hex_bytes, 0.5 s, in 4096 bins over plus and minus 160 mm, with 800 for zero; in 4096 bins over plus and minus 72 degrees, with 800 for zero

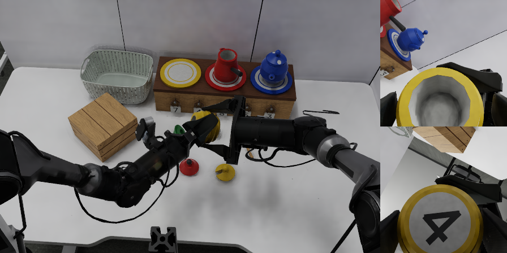R 36 649 495, -87 35 34, -14 49 -86, 72. L 28 643 493, 73 0 69, 30 -90 -32, 86. Camera 891, 0 79 61, 100 0 0

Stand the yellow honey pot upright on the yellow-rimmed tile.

7FA7F87FC800800800B2380C7FA80280280980BB29
